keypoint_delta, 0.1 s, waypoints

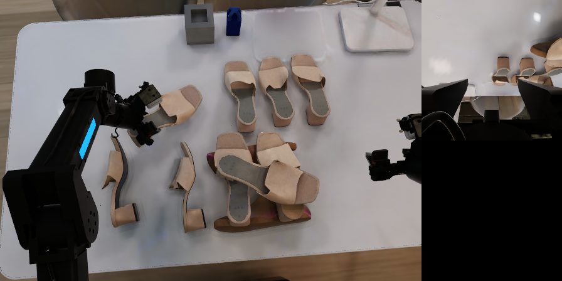R 379 597 173, -6 85 53, -99 -1 -10, 75. L -160 731 299, 45 87 20, -58 12 81, 52. Camera 804, 0 95 32, 100 0 0

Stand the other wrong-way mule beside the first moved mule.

R499500500505499500496500500 L500498499526494471479504535
